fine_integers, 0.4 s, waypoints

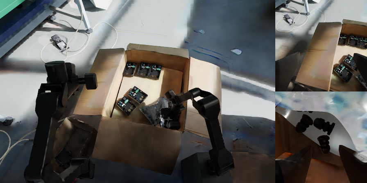R 295 -164 21, -19 7 -98, 98 -7 -20, 43. L 355 304 481, 79 -1 -62, 1 -100 2, 86. Camera -48 50 1061, 48 0 -88, -3 -100 -2
29523,-16419,2098,-21709,-20046,1395,4253,35468,30360,48133,28141,198,13653,8600

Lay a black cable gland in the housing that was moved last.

29630,-16167,1075,-21760,-20107,1253,4386,35469,30365,48139,28144,190,13658,8600
